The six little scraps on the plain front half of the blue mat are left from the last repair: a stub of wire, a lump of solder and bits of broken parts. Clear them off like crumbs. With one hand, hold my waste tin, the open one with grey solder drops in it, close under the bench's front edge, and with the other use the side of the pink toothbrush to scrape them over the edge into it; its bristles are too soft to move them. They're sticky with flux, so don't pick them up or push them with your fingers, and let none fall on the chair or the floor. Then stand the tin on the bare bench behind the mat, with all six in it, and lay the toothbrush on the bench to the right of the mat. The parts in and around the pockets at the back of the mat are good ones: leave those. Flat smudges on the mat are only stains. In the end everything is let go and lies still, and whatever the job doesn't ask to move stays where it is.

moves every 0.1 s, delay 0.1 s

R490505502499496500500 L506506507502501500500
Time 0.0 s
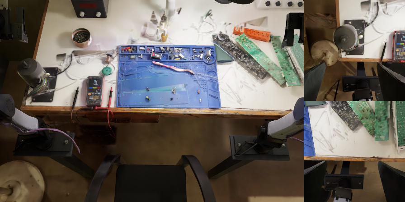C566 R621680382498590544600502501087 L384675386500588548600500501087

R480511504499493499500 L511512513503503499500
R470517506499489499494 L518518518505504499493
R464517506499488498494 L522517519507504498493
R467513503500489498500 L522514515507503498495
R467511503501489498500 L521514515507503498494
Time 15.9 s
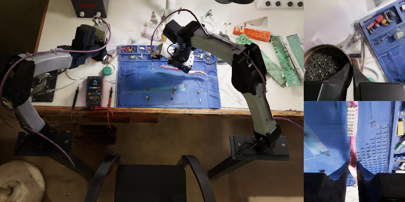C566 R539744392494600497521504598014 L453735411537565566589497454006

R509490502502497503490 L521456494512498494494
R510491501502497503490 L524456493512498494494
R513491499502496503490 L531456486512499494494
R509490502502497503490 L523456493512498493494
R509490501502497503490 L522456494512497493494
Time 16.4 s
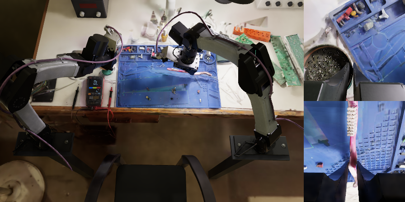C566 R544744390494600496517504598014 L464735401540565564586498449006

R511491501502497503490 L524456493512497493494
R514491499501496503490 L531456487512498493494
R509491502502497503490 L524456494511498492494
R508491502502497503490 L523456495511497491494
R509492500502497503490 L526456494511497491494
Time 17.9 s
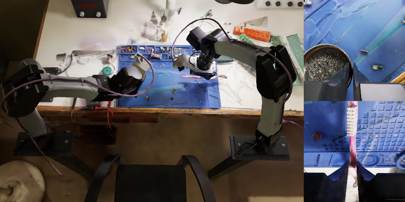C566 R561744384497600494504506600014 L492736371547565561578502438006

R509494502502497502490 L536457496508497489494
R510495501502497502490 L538457495508497489494
R513496500502497502490 L545457488508498488494
R509495503502497502490 L537458493507498488494
R505497503502498502490 L536458493506497488494
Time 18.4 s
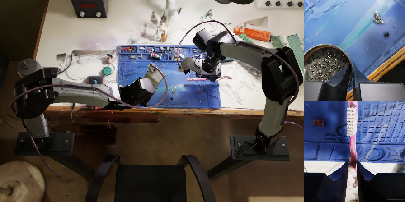C566 R566744382497600494500506600014 L501736363549564559576503435006

R503499503502498502490 L538458492506497488494
R505501501 L546457486507498487494
R504499503 L538457491506498487494
R501499502 L538457491506497488494
R499501502 L540457491506497488494
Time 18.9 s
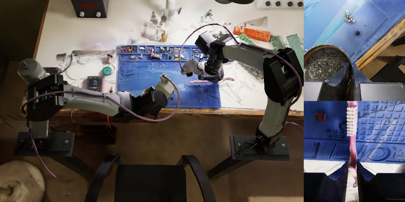C566 R568747381497600494498506600014 L511737353551564557573503432006

R499503501 L547457485506498487494
L537458489505498487494
R498499500 L537458490505498487494
R497498498501500502490 L540457489505498488494
R497498497 L547457483505498487494
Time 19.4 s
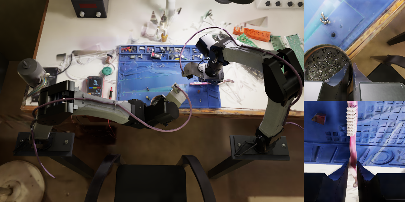C566 R569749379497600494498506600014 L522737344553564556570504429006

R497497499 L539457487504498487494
R496496498 L538457487504498487494
R495496496500501502490 L540456488504498487494
R495497494 L546455483504499487494
R494497495 L537456487504498487494
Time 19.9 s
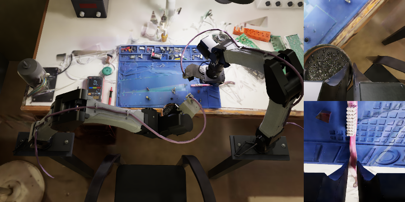C566 R570750378497600494497506600014 L532738335555564554568504426006

R494497493 L538458486503498487494
R494497492499501502490 L540459486503498487494
R494497491 L547460482503499486494
R494497493 L536460487503499487494
R494496492 L531471494504498487494
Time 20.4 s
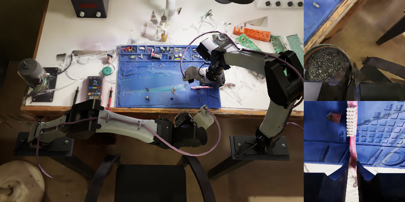C566 R569750375498600493497507600014 L544739325557564552564504423006

R494496491499502502490 L530481502504497487494
R494496489499502502490 L533491505505497487494
R494496492499502503490 L526484505504497489494
R494497491499502503490 L525484506505497490494
R493496491499502502490 L529481505505498487494
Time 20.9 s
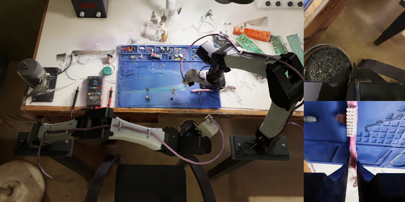C566 R570750372498600492497508600014 L549752323558563551563505423006

R493496489 L533486505505498486494
R493496492499502502490 L526482505505498489494
R494497490499502503490 L526486507505498490494
R494497489499502503490 L530483507506498488494
R494496488499502503490 L533480508506498487494
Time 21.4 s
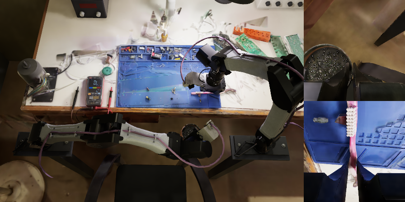C566 R570750368498600491496509600014 L554765322559562552563504422006

R493497487500502503490 L529476515505498489494
R493497487500502502490 L527470520505498489494
R493496488500502502490 L527461521505498488494
R493496489500502502490 L526455523504498487494
R494496489500503502490 L524454526503497488494
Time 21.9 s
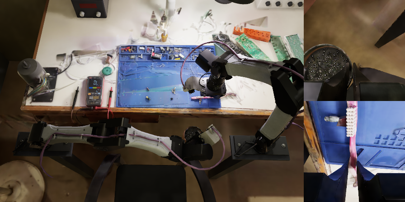C566 R569750363498600490496510599014 L556773323560561552561507421006

R493497489500503503490 L523454527503497488494
R493496493500503503490 L522455524503497489494
R493496494500502503490 L521456521503498489494
R493497494500502502490 L521456520503498489494
R493497492500502502490 L521456521503498489494
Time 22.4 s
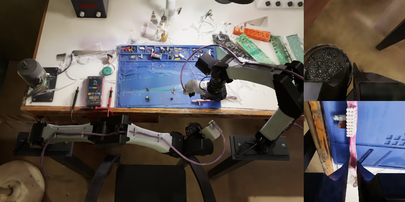C566 R569750359498599490496510599014 L557772327560560552562507422006

R493497493500502503490 L521456523503498489494
R494496496500502503490 L521456521503498489494
R494496498500502502490 L521455518503498488494
R493497499500502502490 L521455515502498488494
R493497499500502502490 L520456514502498489494
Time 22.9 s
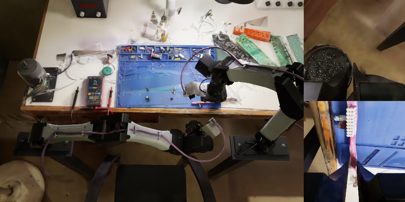C566 R569750358498599490496510599014 L557772329560560552562507422006

R494497500500502502490 L519457514503497489494
R494497500 L519456514503497489494
R494497500 L519456515503497489494
R494497500 L519456515503497489494
R494497500 L519456515503497489494
R494497500 L519456515503497489494
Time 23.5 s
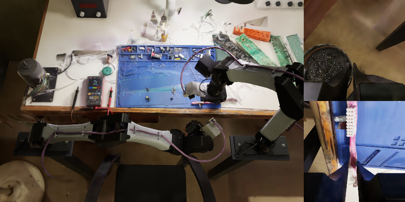C566 R569750357498599490497510599014 L558772329560560552561506421006

R495497501 L519456515503497489494
R496497502 L516460513503497490494
R496497503 L511468511502497493494
R496497503 L506476506502498496494
R497497503 L505478503501499496494
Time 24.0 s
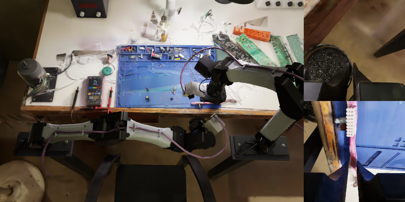C566 R568750357497599489498511599014 L561766332563556554563503422006

R497497503 L504480503501499496494
R497497503 L504481503501499497494
R497497503 L504482502501499497494
R497497503 L504481503501499497494
R497497503 L504481503501499497494
R497497503 L504481503501499497495
R497497503 L504481503501499497494
R498498503 L504481502501499497494
R498498502 L504482503501499497494
R498498502 L504483502501499497494
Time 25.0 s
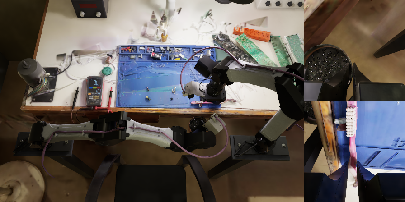C566 R568749357496599490498510599014 L561766332563556553563503422006

R498498502 L503483502501499497494
R498498502 L503483502501499497494
R498499497 L503481504501499497494
R499501491 L503478505501499497494
R500501487499500500490 L503477506501499497494
R503504483 L503475506501499497494
R506507481496501498490 L503475506501499497494
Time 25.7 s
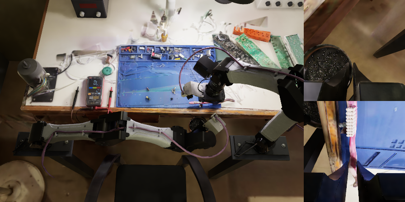C566 R566748356494599492497508600014 L561766332563556553563503422006

R508508480496501498490 L504475506501499496494
R508508481496501498490 L504475506501499496494
R508507481497501497490 L504475506501499496494
R507508481497501497490 L504475506501499496494
R508509481496501496490 L504475506501499496494
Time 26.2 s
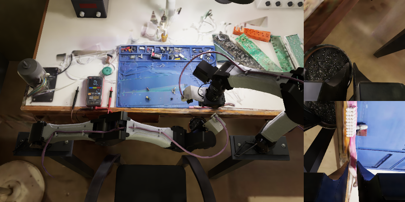C566 R565748350494599490496510599014 L561766332563556553563503422006

R509509481494502496490 L504475506501499496494
R509509482493502496490 L504475506501499496494
R509508481492501496490 L503477506501499497494
R510508479492501496490 L502483506501498497494
R510508482493501496490 L500492506
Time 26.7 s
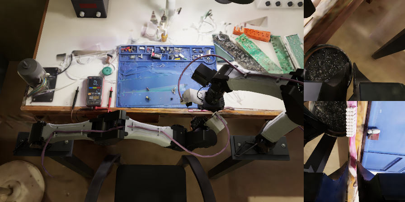C566 R564748347494599486497514599014 L563760332566554553562501422006

R510507485495501496490 L498500506
R511503489496501496490 L497502506
R511500490496500496490 L497502506
R508489499497500497490 L497502506
R504478508 L497502506
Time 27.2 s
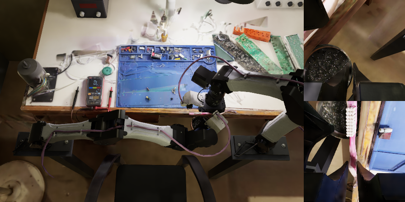C566 R566747344496598482498518598014 L563759332566554553562501422006

R490480524502500501490 L497502506
R481489535504500502490 L497502506
R481499537503499500490 L497502506
R485507536502499496490 L493503503
R486509537502499496490 L489505499
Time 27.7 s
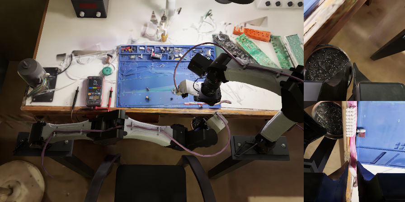C566 R559739353492599485498515599014 L563759332566554553562500422006

R485508540504499496490 L485506496502498502494
R493508529503499495490 L487507496502499503494
R493509530503499495490 L484509494501499503494
R491510533503499495490 L482510491
R486511541503500495490 L479511489501500503494
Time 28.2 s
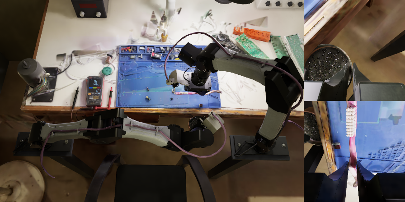C566 R550739365492599489498511599014 L559759332566552554564500423006

R494511530502500495490 L484510489
R494511530503499495490 L480510489500501503494
R491511533503499495490 L475510489500501503494
R486512541504499496490 L471510489500502503495
R491520535503500495490 L465510489499502503494
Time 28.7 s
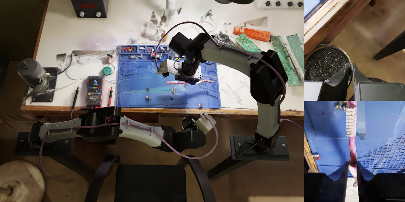C566 R541739377491599494498506600014 L552759332565551556565501424006

R495527528502500494490 L459511489499502504494
R502530511500500494490 L463511491499502504494
R507531499499500494490 L470510493499502503494
R509525488498500495490 L478510496499502503494
R514523478495500493490 L481510499500502503494
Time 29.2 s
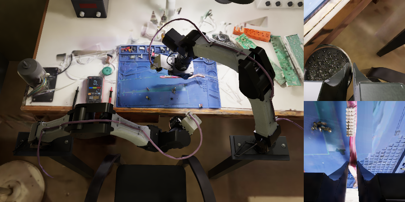C566 R536744384490599497498503600014 L539759332565551556565501424006

R512516471495500494490 L484510502500502503494
R508510469496500496490 L483510506500502504494
R507505468497501497490 L487510505500502504494
R505502468 L490510505500502504494
R505502477 L492510505501501504494
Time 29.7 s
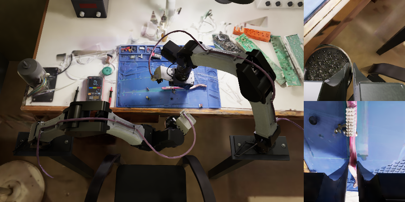C566 R537748373495600492497508600014 L535759332566551555564499423006

R506503478 L493511505501500504494
R507505480 L493511505501500504494
R508505478 L493510505501500504494
R507504482 L493511505501500504494
R508504485 L493511505501500504494
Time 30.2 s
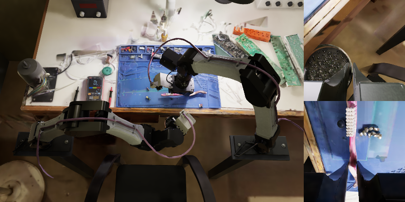C566 R537748365495600492497508600014 L534759332567551554564499423006

R508504487 L493511505501500504494
R508504487 L493511505501500504494
R507504487 L493511505501500504494
R507505488 L493510505501500504494
R507505488 L493510505501500504494
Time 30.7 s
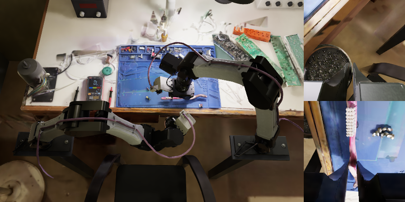C566 R537748361495600492497508600014 L534759332567552554563499423006

R508505490 L494508505501499503494
R508504493 L495507505
R508504496 L495507505
R508505497 L495507505
R508505497 L495507505
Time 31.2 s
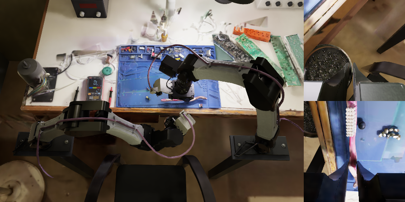C566 R537748359495599492498508600014 L534759332567552553563500422006

R508505496 L495507505
R508505496 L495507505
R508505497 L495507505
R508505497 L496507505
R508505497 L496506505
R508505497 L496506505
R508505497 L496506505
R507504497 L496506505
R504502499 L496506505
R502500500 L496506505
L496506505
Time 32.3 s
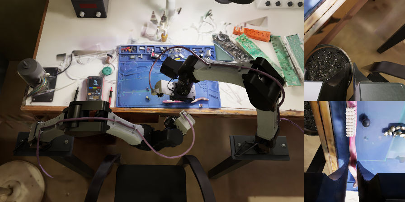C566 R538749358496599491498509600014 L534759332567552553563500422006

L496506505
R508491502 L503506500
R514483504 L511506494
R527484508 L520505492
R537490513502499499490 L530503490
R538498513 L529503489
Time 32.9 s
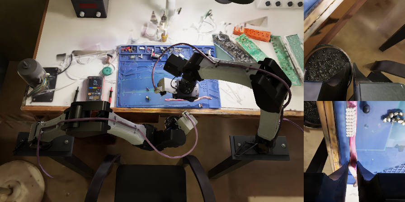C566 R542744359494600492499508600014 L535760332564555554563503423006

R539501513502498497490 L532502489
R541502514503497496490 L535502488
R542502516504497497490 L537502488
R543503517504497497490 L540502488499502498494
R542505516504496497490 L541503488
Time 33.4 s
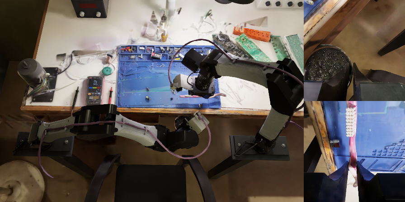C566 R558744362496600493501507600014 L546759332563554556565504424006

R532505513503496496490 L534503488499502497494
R521512506502496496490 L529503490499502497494
R512517501502496497490 L525503491499502498494
R511516499501497497490 L522503492498503497494
R509511495499498497490 L519503494498503497494
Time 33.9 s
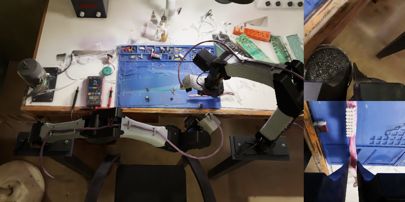C566 R566747364496600495499505600014 L555759332562554557565504424006

R506507493499498497490 L518504496498502498494
R505506492 L518503497499502498494
R503504495 L515503497499502497494
R502503494499499499490 L512504498499502498494
R502503493498500499490 L512504500
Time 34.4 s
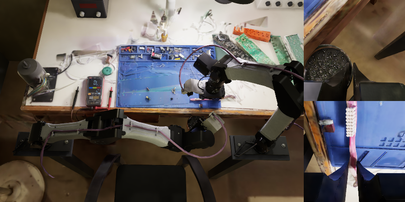C566 R568750361498600494498506600014 L559759332563554556564504424006

R502503491497500499490 L513504501
R501503490497500499490 L514503502
R501503488496500499490 L513503503
R502503490496500499490 L511503504
R502502493497500499490 L509504503
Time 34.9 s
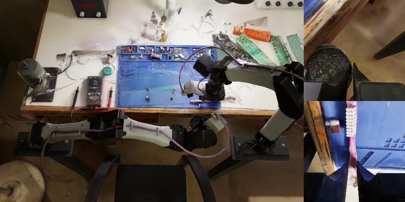C566 R568750359498600493498507600014 L561759332564554555563503423006

R502502494 L508504504
R502502495 L507504504
R502502495 L507504503
R502502495 L507504504
R502503495 L507504504
R502502495 L507504503
R502502496 L507504503
R502502496 L507504504
R501502496 L507504503
R501502496 L507504503
R502502497 L507504504
R502502497 L507504504
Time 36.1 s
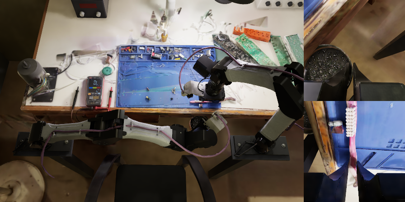C566 R568750359498600492498508600014 L561759332564554555563503423006

R502502497 L507504503
R502502497 L507504504
R502502497 L507504504
R502502497 L507504504
R502502498 L507504503
R501502498 L507504504
R501502498 L507504503
R501502498 L507504503
R501502498 L507504504
R501502498 L507504503
R501502498 L507504503
R501504493 L507504504
R501505488 L507504504
R501505484498500499490 L507504503
R501505483497501499490 L507504504
R501504483497501499490 L507504504
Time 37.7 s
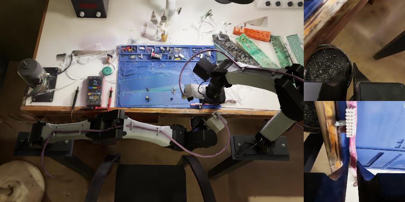C566 R568750355499600492497508600014 L561759332564554555563503423006

R501504483496501500490 L507504503
R501505483496501500490 L507504503
R500505484497501499490 L507504503
R500505483496501499490 L507504504
R500506482495501499490 L507504503
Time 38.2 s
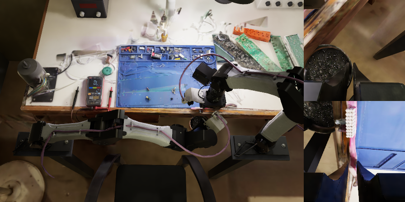C566 R568750351499600491497509600014 L561759332564554555563503423006

R501507482494501499490 L507504503
R500506483493501499490 L507504504
R499504485493501500490 L507504504
R499504482492501500490 L507504503
R499503485493501500490 L507504504
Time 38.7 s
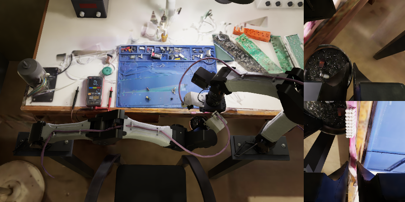C566 R568751346501599487497513599014 L561759332564554555563503423006

R499502487495501500490 L507504504
R499499491496501500490 L507504503
R499495494497501500490 L507504503
R497482503 L507504503
R494470513 L507504503
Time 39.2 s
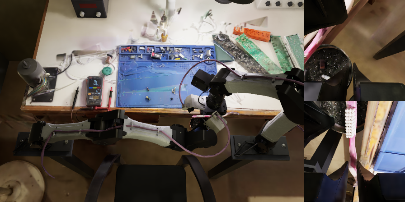C566 R570750342503598480498520598014 L561759332564554555563503423006

R479472531504500505490 L507504504
R469481541507499507490 L507504504
R468490546507499505490 L504504503
R472497545505499502490 L499506501
R473499546506499501490 L494508498
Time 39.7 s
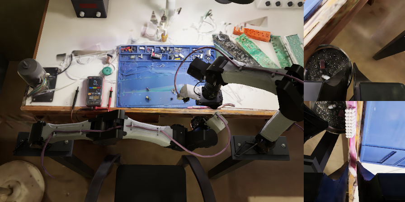C566 R561743352500598482499518598014 L562759332565554554563503422006

R473499549507499501490 L489510495
R481498539506498500490 L488507495
R482499540507498500490 L488496493
R480499543507498500490 L490485491500500497494
R474499549508499500490 L487484489499500497494
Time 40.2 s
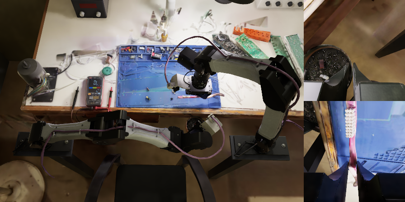C566 R552743364498599486498514599014 L557766332563555555563504423006

R483500540507499499490 L491484489499500497494
R483500540507499499490 L487484489500500497494
R481500544507499499490 L482485489500500496494
R476501551508499500490 L476485489500500497494
R485501540507499500490 L483485489
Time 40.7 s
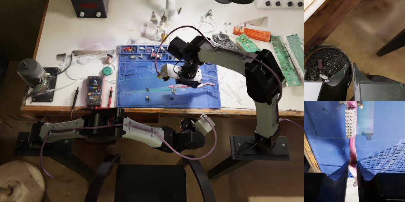C566 R542743376498600491498509600014 L549766332563554555564504423006

R489508532506499499490 L478486489
R490513528506499499490 L471486489
R492519519504499499490 L470487491
R497521508503499499490 L476487493
R499515498502499499490 L482488496
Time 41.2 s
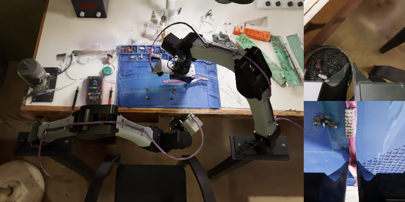C566 R539747381497600493498507600014 L539765333563554555564503423006

R503512488500500497490 L484489498
R501506481499500498490 L486490502
R499502476 L487490505
R499502471 L491490505
R499502469498501500490 L494491505
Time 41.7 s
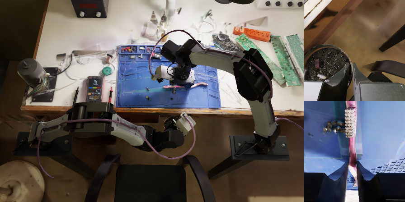C566 R539750375500600493497507600014 L534764333565554554563502422006

R499502478 L496491505
R498502481 L496491505
R498502482 L496491505
R498502480 L496491505
R498502484 L496491505
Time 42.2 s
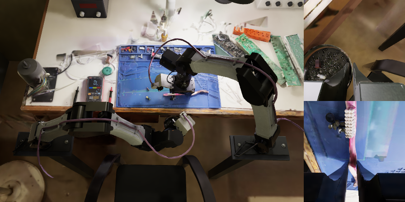C566 R539750366500600492497508600014 L533764333565554553562501422006

R498502487 L496491505
R498502489 L496491505
R498502489 L496491505
R498502489 L496491505
R498502489 L496491505
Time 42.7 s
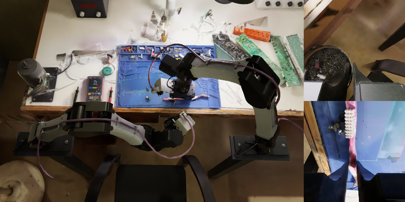C566 R539750362500600492497508600014 L533764333565554553562501422006

R498502489 L496491505
R498502492 L496491505
R498502495 L496491505
R498501497 L496491505
R498502497 L496491505
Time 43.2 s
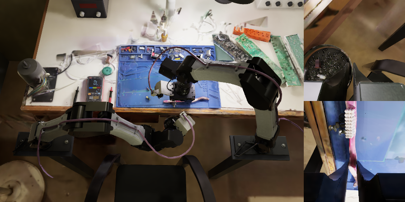C566 R539750359500600492498508600014 L533764333565554553562501422006

R498501498 L496491505
R498502498 L496491505
R498502498 L496491505
R498501499 L496491505
R498501499 L496491505
R498501499 L496491505
R498501499 L496491505
R498501499 L496491505
R498501498 L496491505
R498501499 L496491505
R499501494498500500490 L493489504
R499501489498500499490 L490487504
R499501484 L490485504
R500502481497500498490 L492485504
R501502483497500498490 L494486504501498498494
